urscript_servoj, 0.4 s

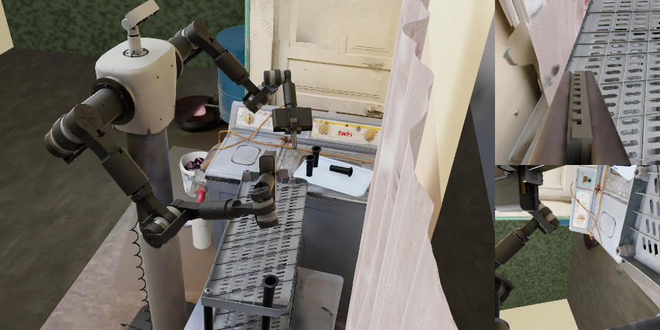R joints -48 85 100 -73 77 117 14, 567 -161 769, -17 93 -34, 14 -32 -94, 80. L joints -130 -77 141 -111 -44 66 -1, 578 69 723, 34 -75 -58, -91 -41 0, 0. Camera 963 -1469 1715, -29 77 -56, 94 35 0
servoj([-0.8308, 1.4776, 1.7416, -1.2706, 1.3445, 2.0504, 0.2507]) # right
rq_move(1) # right
servoj([-2.2667, -1.3423, 2.4663, -1.9420, -0.7673, 1.1557, -0.0247]) # left
rq_move(255) # left

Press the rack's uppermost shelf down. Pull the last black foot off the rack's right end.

servoj([-0.8047, 1.4204, 1.7077, -1.2721, 1.2446, 2.0479, 0.1516]) # right
rq_move(0) # right
servoj([-2.2662, -1.3369, 2.4652, -1.9425, -0.7668, 1.1600, -0.0278]) # left
